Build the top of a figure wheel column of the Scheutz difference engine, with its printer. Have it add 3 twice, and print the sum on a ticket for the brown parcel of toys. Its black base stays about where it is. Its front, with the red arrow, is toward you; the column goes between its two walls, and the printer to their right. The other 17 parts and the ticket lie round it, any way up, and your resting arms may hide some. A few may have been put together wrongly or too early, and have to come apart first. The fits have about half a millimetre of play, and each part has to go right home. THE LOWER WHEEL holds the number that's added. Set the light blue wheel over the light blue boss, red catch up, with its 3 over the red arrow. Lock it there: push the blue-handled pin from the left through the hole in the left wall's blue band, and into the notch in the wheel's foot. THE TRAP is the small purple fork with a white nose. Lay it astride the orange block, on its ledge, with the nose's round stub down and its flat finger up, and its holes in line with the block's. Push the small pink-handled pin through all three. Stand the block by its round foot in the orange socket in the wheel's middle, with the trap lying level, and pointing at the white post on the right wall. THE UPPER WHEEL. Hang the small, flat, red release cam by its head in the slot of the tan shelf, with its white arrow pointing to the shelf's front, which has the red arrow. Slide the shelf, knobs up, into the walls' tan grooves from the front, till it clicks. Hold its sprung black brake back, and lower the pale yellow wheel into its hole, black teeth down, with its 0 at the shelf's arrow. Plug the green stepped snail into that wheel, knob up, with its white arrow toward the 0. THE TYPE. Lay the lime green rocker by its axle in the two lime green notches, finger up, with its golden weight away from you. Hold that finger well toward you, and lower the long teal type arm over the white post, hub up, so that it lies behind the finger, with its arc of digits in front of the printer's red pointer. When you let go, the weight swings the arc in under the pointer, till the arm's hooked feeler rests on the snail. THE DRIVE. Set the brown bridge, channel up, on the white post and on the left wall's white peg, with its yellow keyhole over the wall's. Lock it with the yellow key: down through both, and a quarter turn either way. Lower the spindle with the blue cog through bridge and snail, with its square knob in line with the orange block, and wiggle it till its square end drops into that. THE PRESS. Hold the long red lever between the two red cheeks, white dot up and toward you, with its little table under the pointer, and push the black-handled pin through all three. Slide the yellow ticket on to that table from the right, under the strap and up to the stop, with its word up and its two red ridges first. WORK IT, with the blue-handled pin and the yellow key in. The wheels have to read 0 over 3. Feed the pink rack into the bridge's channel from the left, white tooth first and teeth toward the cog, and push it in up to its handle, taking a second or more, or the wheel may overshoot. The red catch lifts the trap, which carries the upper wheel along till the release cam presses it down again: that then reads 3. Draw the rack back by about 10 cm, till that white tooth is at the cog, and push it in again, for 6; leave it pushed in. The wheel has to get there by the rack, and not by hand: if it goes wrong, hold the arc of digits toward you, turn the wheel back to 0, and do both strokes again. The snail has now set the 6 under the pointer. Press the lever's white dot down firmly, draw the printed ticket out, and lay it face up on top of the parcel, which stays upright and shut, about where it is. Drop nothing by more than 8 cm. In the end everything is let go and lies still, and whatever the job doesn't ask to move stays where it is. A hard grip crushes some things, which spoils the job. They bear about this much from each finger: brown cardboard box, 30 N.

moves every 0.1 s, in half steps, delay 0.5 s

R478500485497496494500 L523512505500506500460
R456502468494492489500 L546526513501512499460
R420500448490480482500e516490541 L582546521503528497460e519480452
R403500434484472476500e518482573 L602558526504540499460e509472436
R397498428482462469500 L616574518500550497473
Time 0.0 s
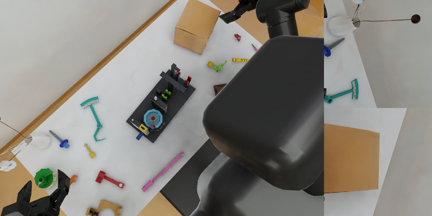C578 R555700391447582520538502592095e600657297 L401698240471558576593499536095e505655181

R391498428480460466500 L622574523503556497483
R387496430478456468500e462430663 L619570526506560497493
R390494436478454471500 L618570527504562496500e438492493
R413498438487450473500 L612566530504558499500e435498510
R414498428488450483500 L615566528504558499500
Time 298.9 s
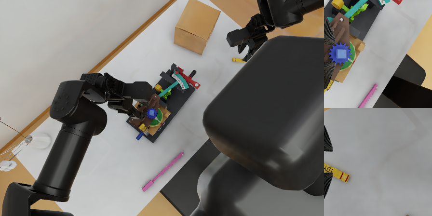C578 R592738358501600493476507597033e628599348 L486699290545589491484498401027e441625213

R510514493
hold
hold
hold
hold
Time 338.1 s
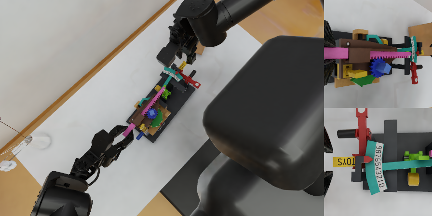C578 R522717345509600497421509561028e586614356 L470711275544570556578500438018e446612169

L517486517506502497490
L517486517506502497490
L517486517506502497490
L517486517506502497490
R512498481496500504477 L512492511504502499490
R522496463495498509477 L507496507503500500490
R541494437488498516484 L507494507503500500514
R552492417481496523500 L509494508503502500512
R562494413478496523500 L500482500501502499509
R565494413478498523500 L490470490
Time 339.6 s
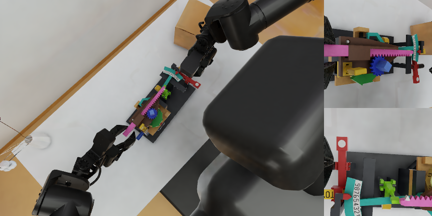C578 R532714324487597481417500556002e607611354 L470710273544571555578499438028e446611169

L504490510
L502492507
L501494504
L500498503
hold
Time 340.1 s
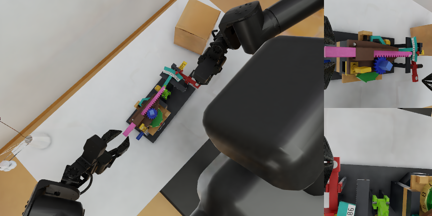C578 R537718321486597479417501556002e615611351 L467704270544571555578500438028e446605166

hold
hold
R499506501
R499514501
R499518501
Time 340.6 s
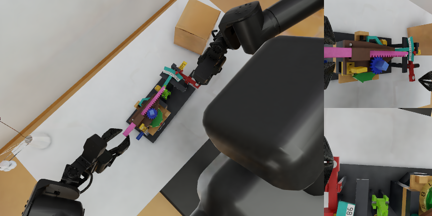C578 R536718321486597479417500556002e615612351 L467703270544570556578500437028e445605166

R501520499
R503520497
R504518499
R504518499
R504518499
R504516499
R506514497
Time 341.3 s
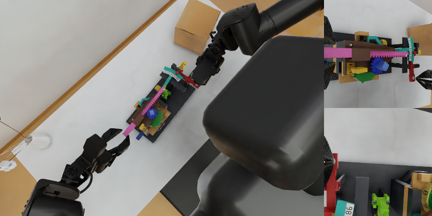C578 R535722321485597479417500556002e614613350 L467703270544570556578500437028e445605166

R508514497
R513514498
R516512498
R518510498
R520506497
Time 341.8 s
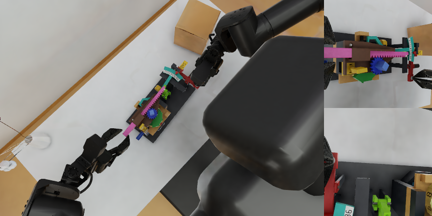C578 R535725321485597479417500556002e613614350 L467703270544570556578500437028e445605166

R521506498
R523508497
R521510498
R518512498
R518512498
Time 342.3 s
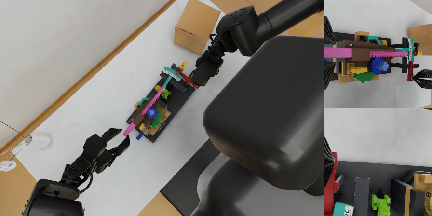C578 R535725321484596479417498556001e614614350 L467703270544570556578500437028e445605166

R518512498
R518512498
R518512498
R518512498
R518512498
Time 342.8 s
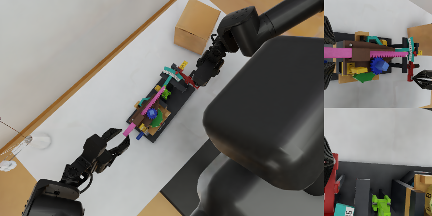C578 R536725321484596479417498556002e614613350 L467703270544570556578500437028e445605166

R500500500500500500500
hold
R503500500
R504498501
R504498501
R504500501
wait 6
R500486500
R500472500
R499458501
R496448504
R482460533499502499532
R470474563499502496532
R457476594500504494523
R450472601496506493509
R447476601496506493500
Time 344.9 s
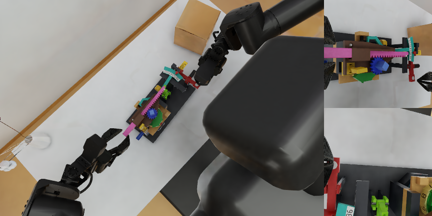C578 R537717321485596478417499556002e615611351 L467703270544570556578500437028e445605166

R448480597498504493500e455516509
R461508552e466526501
R475536509
R497530486
R500510492
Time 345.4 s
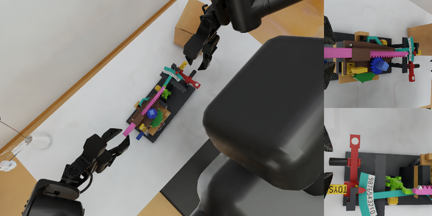C578 R530712341492596474419509558033e610609353 L467703270544570556578500437028e445605166

hold
hold
hold
hold
hold
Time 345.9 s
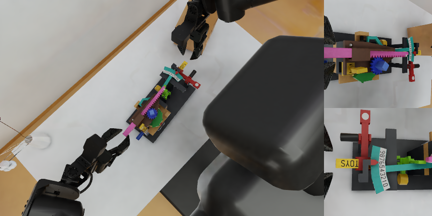C578 R525715347493596474420510559033e604613354 L467703270544570556578500437028e445605166

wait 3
R499510499
R497518497499502501500
R499522496
R501520496499502499500
R500518494
R501516496
R501516496
R501514496500502500500
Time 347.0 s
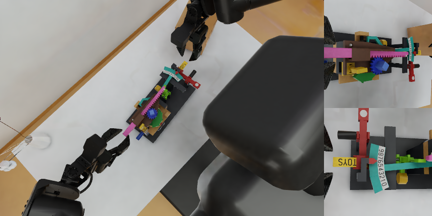C578 R524718346492596474420510560033e604614354 L467703270544570556578500437028e445605166

R503512494
R504512496
R503512497
R503512497
R501510496
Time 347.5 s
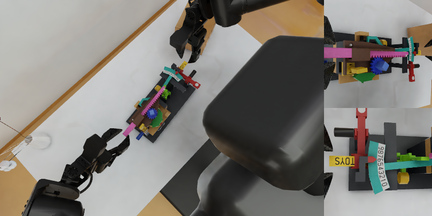C578 R523721346492596474421510560033e602616353 L467703270544570556578500437028e445605166

R501508496
R503508497
R501510499
R503510497
R501510496
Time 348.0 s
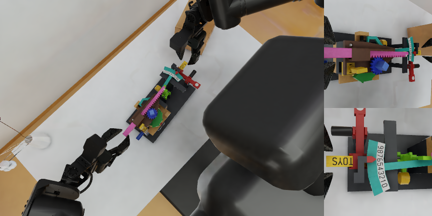C578 R524723345492596474421510561033e602617353 L467703270544570556578500437028e445605166

R503510497
R501510496
R503508497
R501506499499500499474
R503502500499500499474
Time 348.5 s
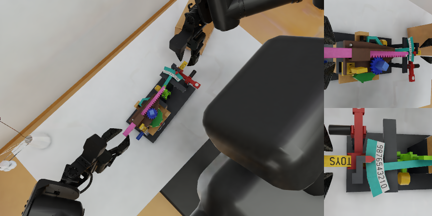C578 R523725344492596474421510561033e601618352 L467703270544570556578500437028e445605166

R503500500499500499481
R503500500500500500491
R503500500500500500491
R503500500500500500491
hold
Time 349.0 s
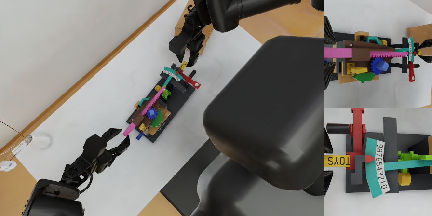C578 R523727344492596473421510561017e601619352 L467703270544570556578500437028e445605166

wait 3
R503502503500502500507
R507502504
R509500505500504500500
R507500507
R507500507501504499500
R507500507500504500500
R506500506
R504500507
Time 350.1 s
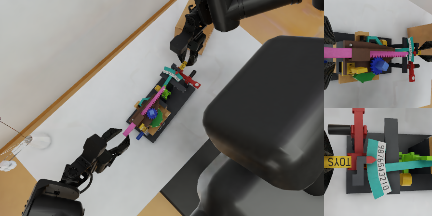C578 R524727344491596473422510562017e601618352 L467703270544570556578500437028e445605166

R504500507
R506500508
R507500510
R506500508
R506500508
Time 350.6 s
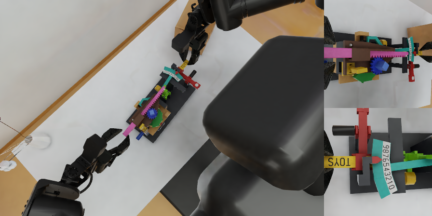C578 R526727346491596474423510563017e603618352 L467703270544570556578500437028e445605166

R506500508
R506500508
R506500508
R506500508
R507498510
